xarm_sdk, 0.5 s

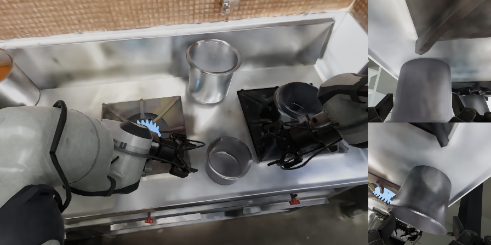R 421 -270 150, -6 72 -69, -88 -36 -30, 86. L 432 -49 99, -1 -80 -60, 100 -3 1, 88. Camera 124 10 855, 52 -3 -85, -6 -100 0
right.set_servo_cartesian([420.8, -270.3, 149.9, -156.2, 41.1, -51.6])
right.set_gripper_position(836)
left.set_servo_cartesian([431.9, -48.7, 99.1, 179.2, 52.9, 87.9])
left.set_gripper_position(850)

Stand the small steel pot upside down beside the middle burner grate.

right.set_servo_cartesian([433.2, -266.2, 94.7, -180.4, 52.2, -84.3])
right.set_gripper_position(849)
left.set_servo_cartesian([430.1, -47.1, 95.2, 180.0, 52.5, 87.1])
